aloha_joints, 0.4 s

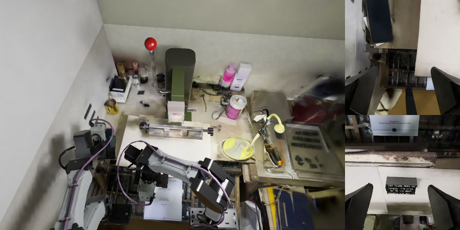R joints 62 100 70 -61 -1 -115, 176 36 73, -3 -1 -100, 6 100 -1, 86. L joints 14 53 33 -26 10 10, 253 268 114, 70 0 -71, 0 -100 1, 87. Camera -83 -37 947, 54 0 -84, 4 -100 2
[0.240, 0.928, 0.572, -0.451, 0.171, 0.169, 1.00, 1.075, 1.746, 1.214, -1.062, -0.024, -2.011, 0.98]

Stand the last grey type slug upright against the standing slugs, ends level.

done
